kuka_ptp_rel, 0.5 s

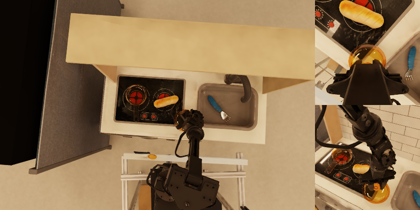R joints -17 10 49 14 28 -69, 217 -49 63, 5 9 -99, 64 -77 -3, 24. Camera 196 49 914, 8 1 -100, 7 -100 -1

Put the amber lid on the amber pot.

PTP_REL {A1 11.38, A2 -2.63, A3 -2.49, A4 -5.07, A5 5.27, A6 7.73}
GRIP(12.2)
